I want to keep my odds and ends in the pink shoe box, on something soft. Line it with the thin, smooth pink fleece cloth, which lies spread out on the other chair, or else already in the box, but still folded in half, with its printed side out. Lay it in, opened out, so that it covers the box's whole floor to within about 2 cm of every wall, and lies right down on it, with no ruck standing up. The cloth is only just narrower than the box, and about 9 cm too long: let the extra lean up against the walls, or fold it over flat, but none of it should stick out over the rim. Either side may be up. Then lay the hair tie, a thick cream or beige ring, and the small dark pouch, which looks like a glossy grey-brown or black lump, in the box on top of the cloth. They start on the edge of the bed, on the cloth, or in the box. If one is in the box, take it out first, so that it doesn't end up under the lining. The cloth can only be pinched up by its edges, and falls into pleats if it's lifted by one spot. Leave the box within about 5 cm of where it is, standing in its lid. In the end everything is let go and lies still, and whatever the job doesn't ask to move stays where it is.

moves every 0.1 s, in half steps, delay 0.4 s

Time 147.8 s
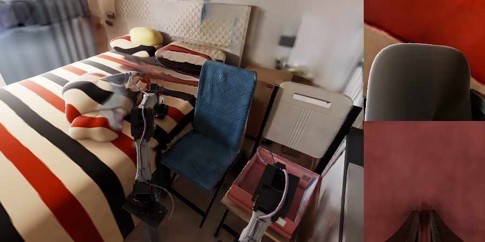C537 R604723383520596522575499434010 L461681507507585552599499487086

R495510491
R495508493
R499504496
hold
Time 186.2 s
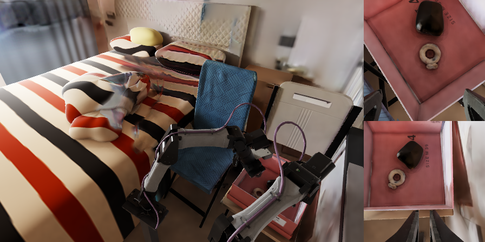C537 R601656354539580545575500434010 L579674391549586514529499404078

hold
hold
hold
hold
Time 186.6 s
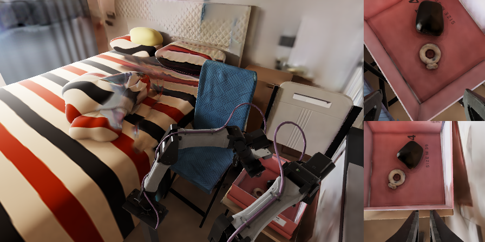C537 R601656354539580545575500434010 L579674391549586514528499404078

hold
hold
hold
hold
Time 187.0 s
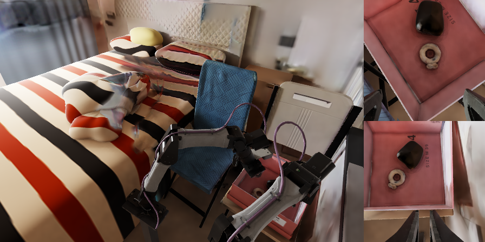C537 R601656354539580545575500434010 L579674391549586514528499404078

done
